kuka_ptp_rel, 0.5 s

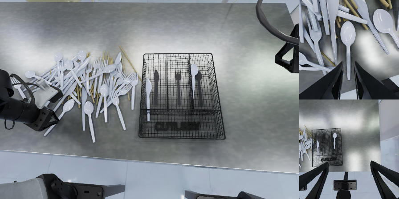R joints -13 76 98 -84 -7 -12, 271 -274 319, 49 1 -87, 1 -100 -1, 98. L joints 33 86 44 -42 10 56, 226 341 32, 18 -9 -98, -40 -92 1, 28. Camera 62 -25 560, 43 8 -90, 8 -100 -5

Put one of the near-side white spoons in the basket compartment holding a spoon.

L: PTP_REL {A1 0.07, A2 1.88, A3 -1.82, A4 3.74, A5 0.01, A6 0.07}
L: GRIP(28.8)
